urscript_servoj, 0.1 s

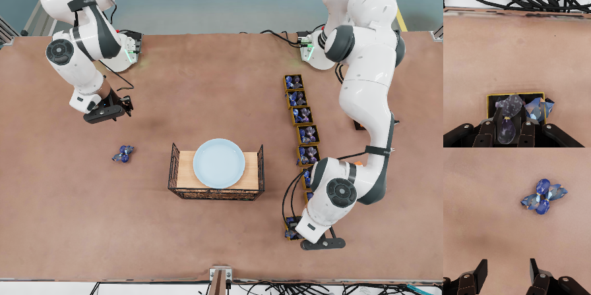R joints 21 -10 -2 -151 1 141 0, 396 -386 152, 0 0 -100, 32 -95 0, 57. L joints -14 67 -5 -50 13 130 -25, 828 312 53, 26 1 -97, 5 -100 1, 27. Camera 825 29 934, -35 -2 -94, 0 100 -2
servoj([0.3605, -0.1766, -0.0291, -2.6319, 0.0104, 2.4601, 0.0054]) # right
rq_move(92) # right
servoj([-0.2431, 1.1660, -0.0936, -0.8708, 0.2192, 2.2685, -0.4352]) # left
rq_move(177) # left

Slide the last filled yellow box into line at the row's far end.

servoj([-0.2388, 1.0092, -0.0907, -1.1066, 0.2235, 2.3334, -0.4624]) # left
